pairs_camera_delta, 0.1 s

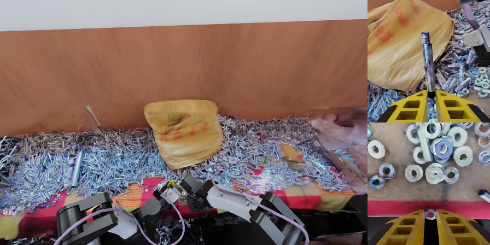R 59 382 814, -9 56 82, 99 -3 13, 13. L -44 275 794, 48 -52 70, 75 66 -3, 7. Camera 1189, 1 -69 -73

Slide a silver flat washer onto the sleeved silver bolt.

R: position x=+0 y=-7 z=-8 rotation rx=+0.0 ry=-0.4 rz=-0.1 grip=-13 | L: position x=+0 y=+0 z=+0 grip=-7
